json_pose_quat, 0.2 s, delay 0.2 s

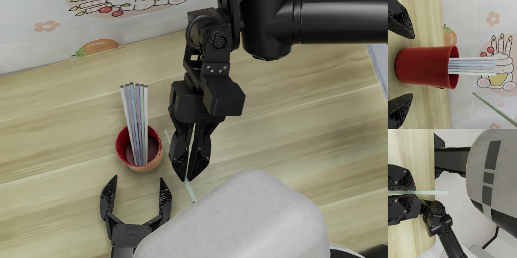R 232 -4 286, -66 40 -63, 29 91 28, 6. L 296 85 52, 90 -40 -15, -40 -92 0, 92. Camera 142 17 1126, 19 -7 -98, -35 -94 0
{"right": {"position": [0.232, -0.004, 0.286], "rotation": [0.386, -0.080, -0.899, -0.191], "gripper": 0.006}, "left": {"position": [0.296, 0.085, 0.052], "rotation": [0.135, 0.744, -0.155, 0.636], "gripper": 0.092}}

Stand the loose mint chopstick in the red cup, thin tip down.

{"right": {"position": [0.246, 0.044, 0.295], "rotation": [0.459, -0.185, -0.838, -0.227], "gripper": 0.000}}
